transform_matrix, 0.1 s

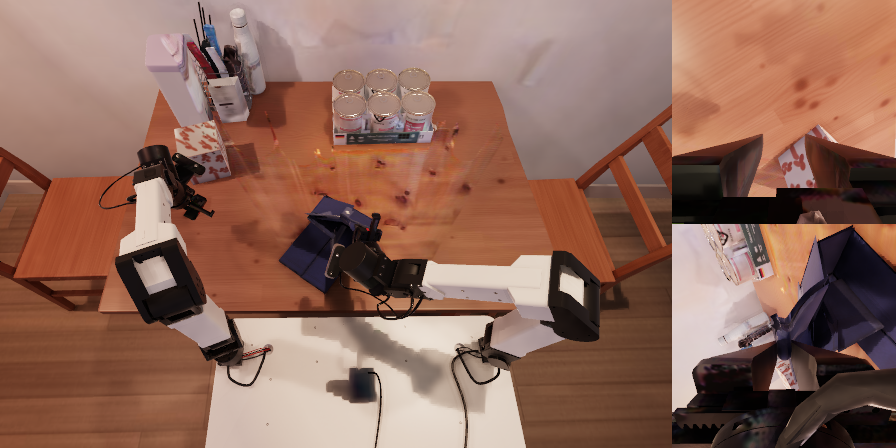R 239 10 185, 86 23 -45, -50 25 -83, 12. L 331 433 140, 37 15 -92, 37 88 29, 36. Camera -169 39 958, 48 2 -88, 2 -100 -2
right matrix: 0.081 -0.501 0.862 0.239 -0.941 0.246 0.232 0.010 -0.329 -0.830 -0.452 0.185; gripper: 0.012
left matrix: -0.851 0.374 0.369 0.331 0.450 0.881 0.147 0.433 -0.270 0.291 -0.918 0.140; gripper: 0.036

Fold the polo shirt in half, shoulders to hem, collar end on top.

right matrix: 0.060 -0.441 0.896 0.219 -0.936 0.287 0.204 0.024 -0.347 -0.850 -0.395 0.170; gripper: 0.000
left matrix: -0.850 0.375 0.369 0.331 0.452 0.880 0.147 0.433 -0.270 0.292 -0.918 0.140; gripper: 0.037
